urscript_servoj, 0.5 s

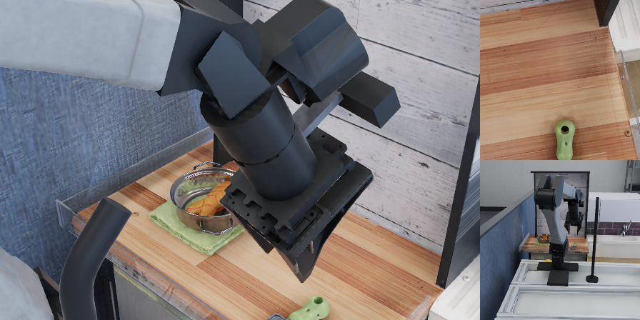R joints -20 65 47 -42 -6 -9, 232 -72 101, 49 -6 -87, -16 -99 -2, 46. Camera -134 -355 515, 61 56 -55, 68 -74 0
servoj([-0.3499, 1.1425, 0.8133, -0.7287, -0.1103, -0.1510])
rq_move(97)

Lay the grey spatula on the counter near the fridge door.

servoj([-0.3594, 1.1440, 0.8397, -0.8184, -0.0945, -0.1691])
rq_move(99)
